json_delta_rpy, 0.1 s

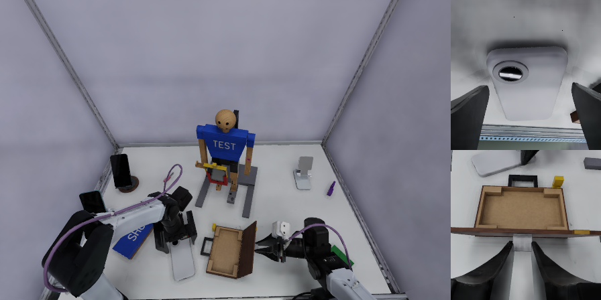R 171 -131 105, 21 95 -21, 98 -21 3, 20. L 214 151 25, 2 -1 -100, 28 -96 2, 90. Camera -79 -18 836, 69 -1 -72, -2 -100 0

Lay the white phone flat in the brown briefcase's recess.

{"right": {"grip": 0.15}, "left": {"position": {"x": 0.3, "y": 0.1, "z": -0.1}}}
